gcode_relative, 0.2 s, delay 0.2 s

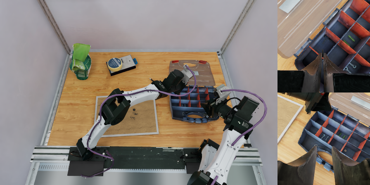R 208 -291 225, 79 47 -40, 51 -86 1, 29. L 368 -219 113, 51 -68 -53, -80 -60 0, 2. Camera -155 14 969, 49 2 -87, 1 -100 -2

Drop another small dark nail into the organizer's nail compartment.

T1 G91 G1 X0.0 Y0.0 Z0.0 A0.0 B0.0 C0.0 S29.8
T2 G91 G1 X2.5 Y-5.4 Z-3.3 A-0.9 B-0.7 C0.2 S0.0
